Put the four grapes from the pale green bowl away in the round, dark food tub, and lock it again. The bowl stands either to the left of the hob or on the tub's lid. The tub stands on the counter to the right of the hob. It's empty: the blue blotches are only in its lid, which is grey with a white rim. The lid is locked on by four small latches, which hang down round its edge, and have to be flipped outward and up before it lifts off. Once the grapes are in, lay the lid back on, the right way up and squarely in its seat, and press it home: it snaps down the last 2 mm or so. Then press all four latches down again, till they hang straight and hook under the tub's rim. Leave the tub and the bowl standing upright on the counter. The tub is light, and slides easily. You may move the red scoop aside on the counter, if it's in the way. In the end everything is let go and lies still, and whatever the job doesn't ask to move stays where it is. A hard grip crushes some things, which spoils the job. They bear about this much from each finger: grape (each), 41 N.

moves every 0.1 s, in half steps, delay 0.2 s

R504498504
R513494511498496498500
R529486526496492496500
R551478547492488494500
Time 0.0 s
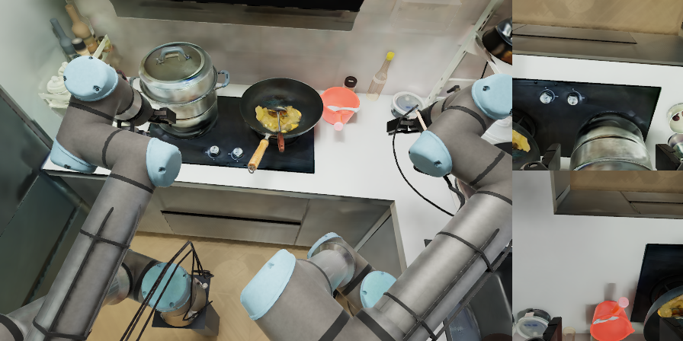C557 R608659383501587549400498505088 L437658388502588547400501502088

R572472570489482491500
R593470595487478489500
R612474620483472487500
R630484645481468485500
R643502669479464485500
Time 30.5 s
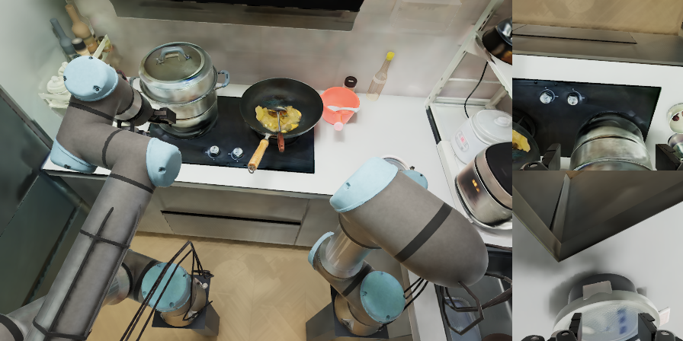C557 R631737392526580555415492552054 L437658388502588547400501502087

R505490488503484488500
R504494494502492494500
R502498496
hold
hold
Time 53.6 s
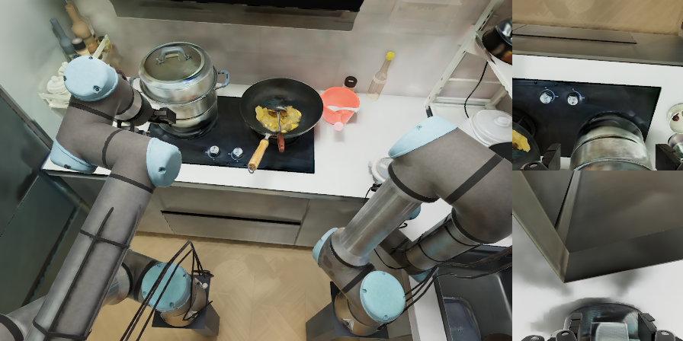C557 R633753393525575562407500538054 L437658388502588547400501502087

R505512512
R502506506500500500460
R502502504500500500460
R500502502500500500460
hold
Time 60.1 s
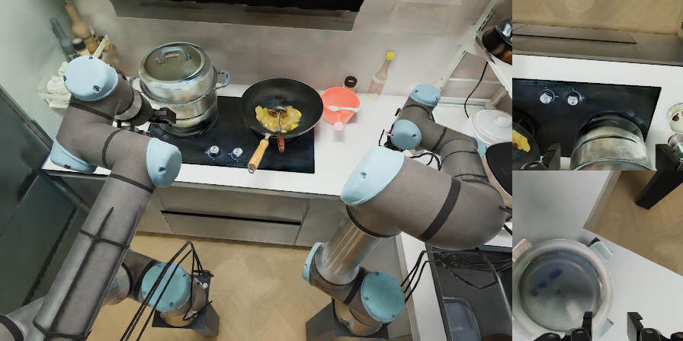C557 R625727407500600500406500465035 L437658388502588547400501502087

L500502508
L498510534500502502500
L492526573500506504500
L480546617500510506500
L462572662500514508500
L436602698503518510500
L404636721503520512500
L415616675503516510500
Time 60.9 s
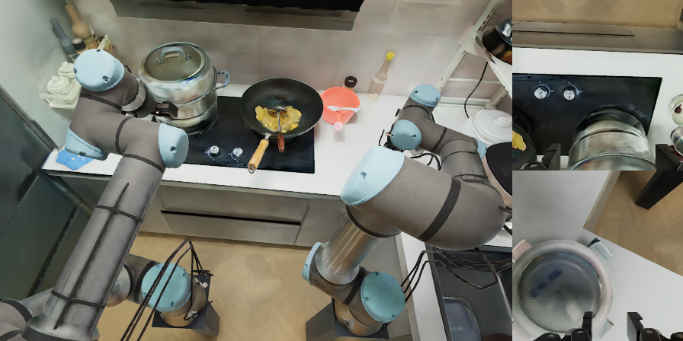C557 R625727407500600500406500465035 L435663401501588547400498506087

L385644676505518512500
L355672670505520514500
L377642631505516510500
L347672628505518512500
L324694613505518514500
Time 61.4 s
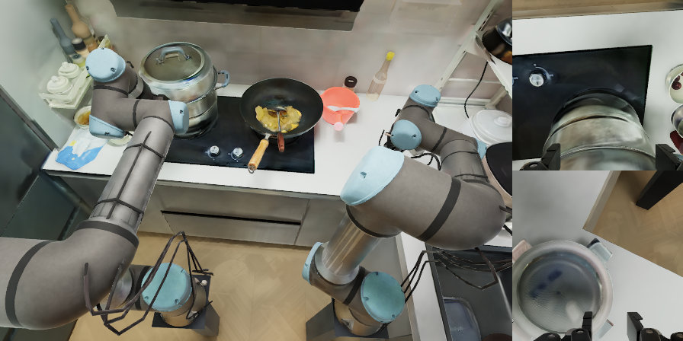C557 R625727407500600500406500465035 L420683430501588548401492515087

L356658584505514512500
L337678571505514512500
L334684551507514514500
L368646535505512510500
L369648521505512510500
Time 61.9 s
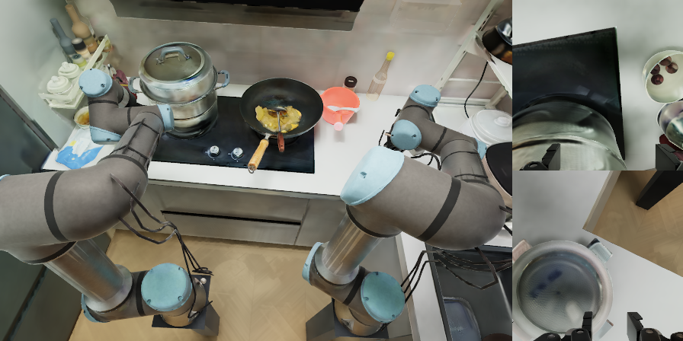C557 R625727407500600500406500465035 L397709446499586550404486523087

L384632510505510510500
L406608503504508508500
L434576501502506506500
L460546500
L478526499
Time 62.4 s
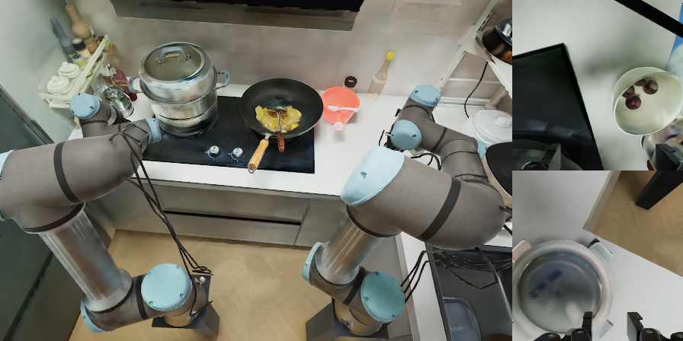C557 R625727407500600500406500465035 L379730449498585553406480528087

L488512501
L494506500
hold
hold
hold
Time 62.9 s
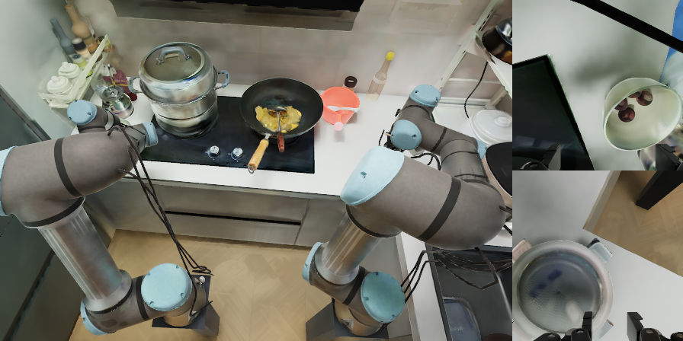C557 R625727407500600500406500465035 L375735449498585553407479530087

hold
hold
L500510504500500500460
L498520508500500500460
L497532510500500500460
L497540514
